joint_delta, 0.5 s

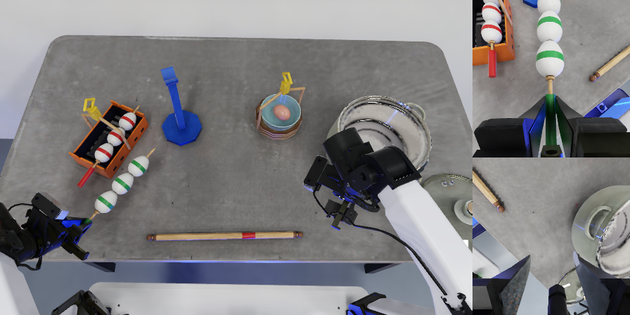R joints 23 77 77 -81 15 -38, 246 -254 183, 20 -19 -96, 83 -48 27, 57. L joints 40 54 41 -63 37 70, 193 329 116, 51 -33 -80, -56 -83 -1, 13. Camera -6 -1 852, 45 -1 -89, 1 -100 2

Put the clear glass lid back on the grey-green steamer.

R435474478522491518501 L597599539490540592487
